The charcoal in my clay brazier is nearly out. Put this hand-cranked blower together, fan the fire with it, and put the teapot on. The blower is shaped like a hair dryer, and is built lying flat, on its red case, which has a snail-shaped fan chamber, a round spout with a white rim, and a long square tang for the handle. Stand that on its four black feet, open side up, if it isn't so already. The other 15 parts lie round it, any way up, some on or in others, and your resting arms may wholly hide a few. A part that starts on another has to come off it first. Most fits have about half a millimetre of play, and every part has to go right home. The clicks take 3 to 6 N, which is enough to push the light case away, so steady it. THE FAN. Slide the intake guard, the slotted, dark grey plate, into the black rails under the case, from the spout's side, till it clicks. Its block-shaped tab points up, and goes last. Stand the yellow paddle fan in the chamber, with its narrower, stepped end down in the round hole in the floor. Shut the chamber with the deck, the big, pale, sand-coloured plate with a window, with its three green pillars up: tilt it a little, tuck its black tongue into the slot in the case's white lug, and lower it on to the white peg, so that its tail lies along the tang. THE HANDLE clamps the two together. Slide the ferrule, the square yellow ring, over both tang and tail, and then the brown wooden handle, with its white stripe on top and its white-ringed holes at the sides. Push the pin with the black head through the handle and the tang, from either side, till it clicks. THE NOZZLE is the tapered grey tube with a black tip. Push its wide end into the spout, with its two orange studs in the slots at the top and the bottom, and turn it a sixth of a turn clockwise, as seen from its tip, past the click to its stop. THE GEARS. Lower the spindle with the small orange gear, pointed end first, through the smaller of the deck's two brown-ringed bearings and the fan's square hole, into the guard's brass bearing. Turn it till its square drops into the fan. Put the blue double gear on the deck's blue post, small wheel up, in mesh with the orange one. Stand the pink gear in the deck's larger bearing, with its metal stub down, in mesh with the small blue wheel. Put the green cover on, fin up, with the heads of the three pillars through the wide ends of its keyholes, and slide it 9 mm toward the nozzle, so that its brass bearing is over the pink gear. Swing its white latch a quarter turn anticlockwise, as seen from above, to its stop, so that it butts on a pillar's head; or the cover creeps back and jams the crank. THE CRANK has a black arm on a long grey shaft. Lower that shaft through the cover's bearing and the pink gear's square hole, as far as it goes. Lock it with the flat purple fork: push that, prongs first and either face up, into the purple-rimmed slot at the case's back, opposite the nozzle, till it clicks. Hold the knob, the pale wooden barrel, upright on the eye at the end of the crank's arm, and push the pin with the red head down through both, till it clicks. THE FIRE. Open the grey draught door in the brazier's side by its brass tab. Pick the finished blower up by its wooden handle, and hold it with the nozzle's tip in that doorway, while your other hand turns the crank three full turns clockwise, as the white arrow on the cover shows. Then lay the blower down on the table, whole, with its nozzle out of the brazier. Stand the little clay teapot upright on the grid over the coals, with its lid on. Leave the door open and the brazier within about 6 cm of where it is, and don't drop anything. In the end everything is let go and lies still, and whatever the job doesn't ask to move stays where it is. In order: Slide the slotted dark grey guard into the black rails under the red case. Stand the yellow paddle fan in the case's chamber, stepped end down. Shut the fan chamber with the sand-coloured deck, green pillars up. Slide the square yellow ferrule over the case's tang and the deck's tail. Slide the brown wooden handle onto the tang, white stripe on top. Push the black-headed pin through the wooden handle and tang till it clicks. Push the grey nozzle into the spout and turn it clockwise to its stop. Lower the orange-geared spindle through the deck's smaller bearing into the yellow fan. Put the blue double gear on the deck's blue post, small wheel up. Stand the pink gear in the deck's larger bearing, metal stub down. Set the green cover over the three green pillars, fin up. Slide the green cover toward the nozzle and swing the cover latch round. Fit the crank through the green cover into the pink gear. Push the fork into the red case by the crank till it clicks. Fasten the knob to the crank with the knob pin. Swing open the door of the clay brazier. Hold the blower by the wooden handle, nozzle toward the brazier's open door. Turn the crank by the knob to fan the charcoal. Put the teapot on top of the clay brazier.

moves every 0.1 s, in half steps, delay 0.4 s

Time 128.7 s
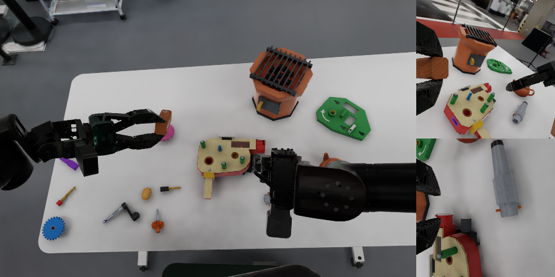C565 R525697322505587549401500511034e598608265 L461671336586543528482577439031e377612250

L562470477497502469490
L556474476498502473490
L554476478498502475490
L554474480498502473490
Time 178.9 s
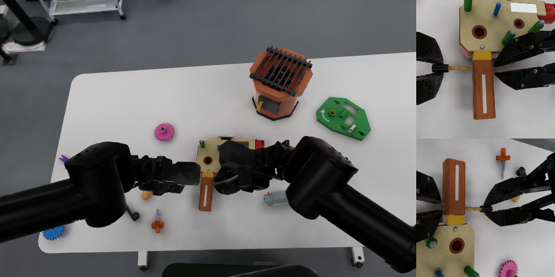C565 R487709310436577506510500600010e582649244 L464710313527595517488521403013e384616259

L498500500499498504490
L498500500497496506490
L509498497
L510498498
L514498500
L516498500
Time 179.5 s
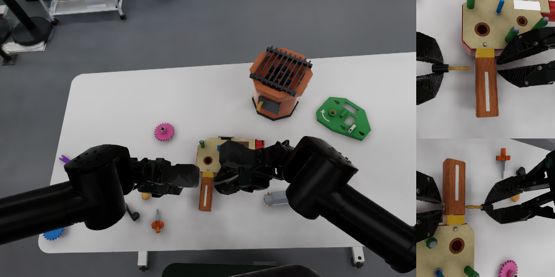C565 R487709310436577506510500600010e582649244 L464710313526595517488521403013e385616259

L514498500
L512500498
L508500499
L504500499
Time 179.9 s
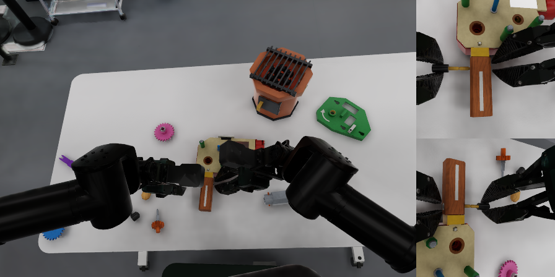C565 R487709310436577506510500600010e582649244 L466710312525595517488520403013e386617261

hold
hold
L509500497
L514500498
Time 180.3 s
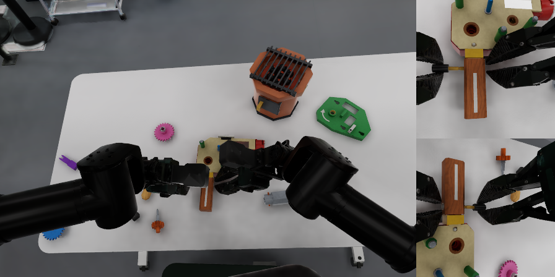C565 R487709310436577506510500600010e582649244 L468710312525595517488521403013e388618262

L521500497
L519500497
L517500497
L519500497
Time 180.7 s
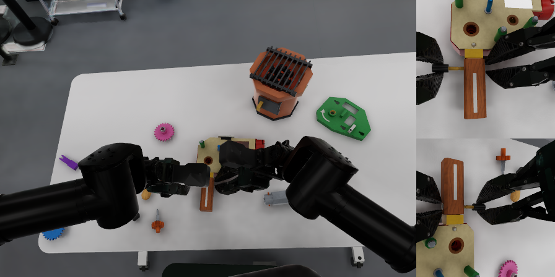C565 R487709310436577506510500600010e582649244 L469710312525595517488521403013e389618263

L517500497
L517498497
L515500496
L510500498
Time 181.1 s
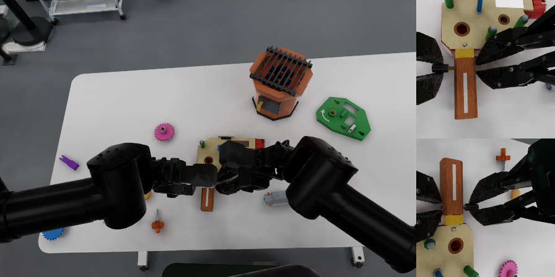C565 R487709310436577506510501600010e582649244 L473710312525595517488521403013e391619264

L510500498
L509498497
L509498497
L509498497
